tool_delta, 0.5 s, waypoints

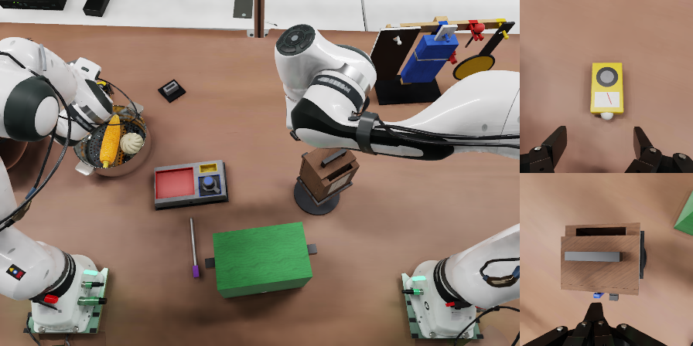R 152 799 474, 26 96 4, -79 24 -56, 0. L -558 1028 757, -17 87 46, 93 -2 37, 74. Camera 1105, 1 91 42, 100 -1 0

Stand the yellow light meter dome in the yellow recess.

R500500500500500500499 L515505530501503500501
